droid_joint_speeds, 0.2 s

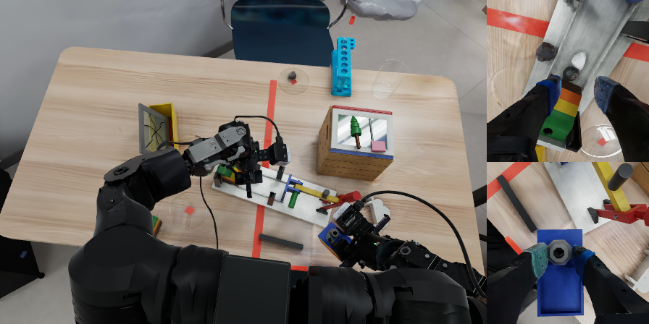R joints -3 79 -57 117 42 -4 -12, 161 -152 116, 36 44 -82, 77 -64 -1, 22. L joints -46 -19 71 71 -41 -29 65, 294 42 72, 5 -17 -98, -98 -20 -1, 31. Camera -6 22 863, 38 5 -92, 13 -99 0

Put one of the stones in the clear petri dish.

[0.00, 0.00, 0.00, 0.00, 0.00, 0.00, 0.00, 1.00, 0.04, 0.04, 0.00, -0.05, 0.09, 0.02, -0.05, 0.70]
